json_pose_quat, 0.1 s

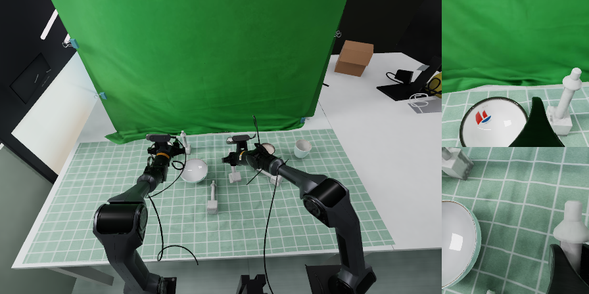R 477 23 89, 53 36 -77, 28 -93 -24, 16. L 517 281 171, 94 -3 -35, -4 -100 0, 45. Camera -84 70 855, 64 0 -77, -3 -100 -2
{"right": {"position": [0.477, 0.023, 0.089], "rotation": [0.160, -0.935, -0.097, -0.301], "gripper": 0.016}, "left": {"position": [0.517, 0.281, 0.171], "rotation": [0.009, 0.822, -0.017, 0.569], "gripper": 0.045}}

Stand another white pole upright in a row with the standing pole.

{"right": {"position": [0.507, 0.045, 0.107], "rotation": [0.197, -0.899, -0.110, -0.375], "gripper": 0.010}, "left": {"rotation": [0.010, 0.823, -0.017, 0.568]}}
